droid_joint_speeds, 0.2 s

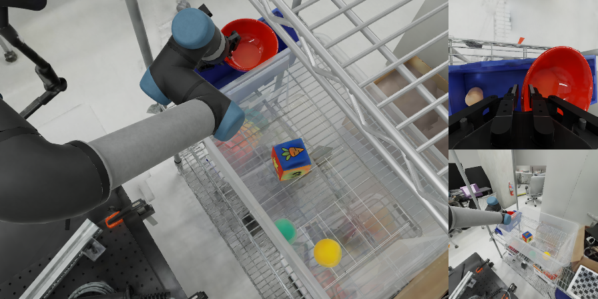R joints -165 -50 86 -151 -84 -76, 716 356 168, 38 20 -90, 92 -1 39, 17. Camera 377 -169 1080, 21 32 -93, 84 -54 0

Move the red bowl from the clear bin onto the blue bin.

[0.00, 0.00, 0.00, 0.00, 0.00, 0.00, 0.59]
